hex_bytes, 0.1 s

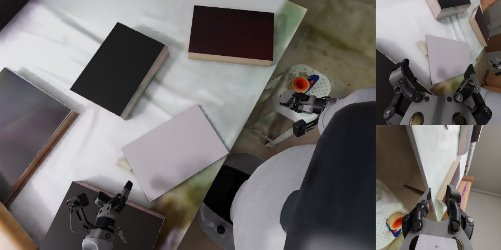R 375 767 277, -79 49 36, -38 -86 34, 37. L -238 729 -52, 6 57 82, 75 -56 34, 121. Camera 877, 0 97 22, 100 0 0

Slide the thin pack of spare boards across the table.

8FB72E7DA74183C79EAE979D8018BE7FC6B6765000
